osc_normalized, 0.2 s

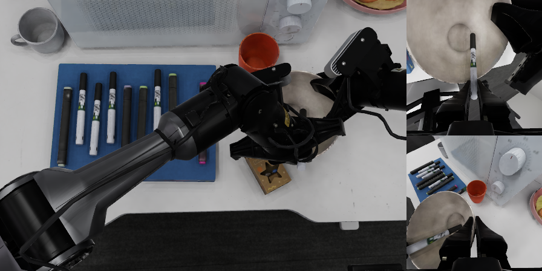R 334 -205 146, 35 52 -77, 76 -64 -8, 6. L 214 -160 161, -16 -48 -86, 10 -88 47, 13. Camera 84 -9 856, 23 0 -97, -2 -100 0

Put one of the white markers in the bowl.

[0.000, 0.000, 0.000, 0.000, 0.000, 0.000, 1.00, -0.001, 0.000, 0.003, 0.000, -0.003, 0.000, 1.00]
